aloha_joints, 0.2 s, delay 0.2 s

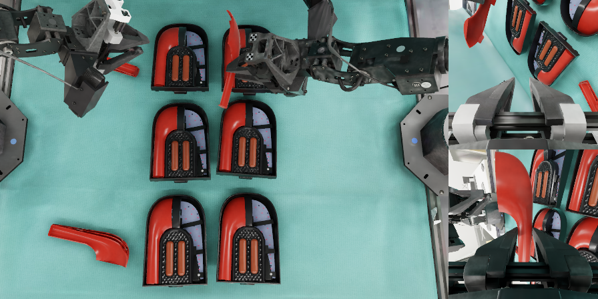R joints -12 -6 45 14 -7 72, 92 -37 171, 19 83 -53, -3 -54 -84, 19. L joints 20 -21 51 -2 11 83, 129 125 181, 27 -71 -65, -38 54 -75, 20. Camera -192 -10 791, 23 -1 -97, 1 -100 1
[0.354, -0.373, 0.886, -0.042, 0.190, 1.448, 0.30, -0.202, -0.108, 0.777, 0.241, -0.114, 1.263, 0.29]

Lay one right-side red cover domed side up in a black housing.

[0.572, -0.326, 0.745, -0.186, 0.795, 1.431, 0.48, -0.469, -0.086, 0.520, 0.534, 0.773, 0.777, 0.00]
